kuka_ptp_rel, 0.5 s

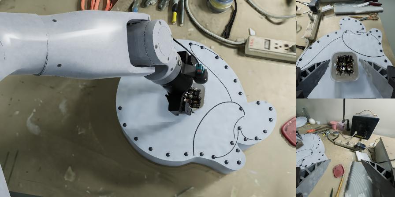R joints 12 34 -11 -119 65 33 31, 354 -414 210, 77 27 -58, 35 -94 4, 82. L joints 144 73 -131 -101 -95 17 -27, 379 -59 129, 1 -49 -87, -100 -2 0, 82. Camera 118 4 852, 31 5 -95, 16 -99 0

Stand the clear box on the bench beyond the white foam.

L: PTP_REL {A1 0.08, A2 -0.16, A3 0.02, A4 0.00, A5 0.05, A6 -0.36, A7 0.00}
L: GRIP(64.3)
